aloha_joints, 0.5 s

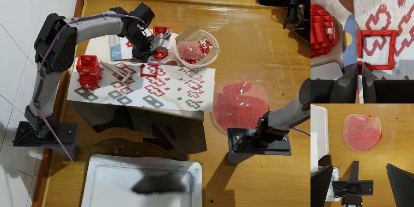R joints -10 86 111 -86 -5 -9, 281 -442 305, 48 -1 -88, 0 -100 1, 87. L joints -44 127 100 -45 23 48, 318 40 34, -6 -49 -87, -99 10 1, 6. Camera -252 -9 868, 41 1 -91, 3 -100 1
[-0.760, 2.211, 1.742, -0.777, 0.407, 0.846, 0.07, -0.179, 1.498, 1.929, -1.504, -0.081, -0.164, 1.00]

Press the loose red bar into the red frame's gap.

[-0.761, 2.221, 1.721, -0.746, 0.406, 0.845, 0.00, -0.179, 1.498, 1.929, -1.504, -0.081, -0.164, 1.00]
